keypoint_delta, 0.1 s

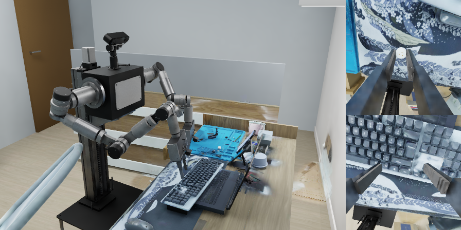R 50 706 1193, 21 98 -5, -24 1 -97, 67. L 82 762 1469, 1 100 0, -21 0 -98, 16. Base. Camera 809, 0 34 94, 100 0 0

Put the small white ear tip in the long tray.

R500500500501500505499500496 L499487500500501505498501494 B500500500
